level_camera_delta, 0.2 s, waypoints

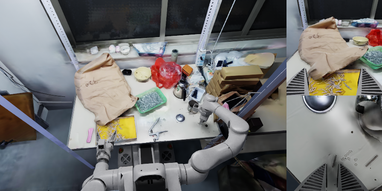R 439 1340 623, 5 100 -5, 54 1 84, 25. L -289 1157 479, -8 37 92, 100 1 8, 119. Camera 1378, -2 83 56, 100 3 0

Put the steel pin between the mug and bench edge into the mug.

R501498504501500500501
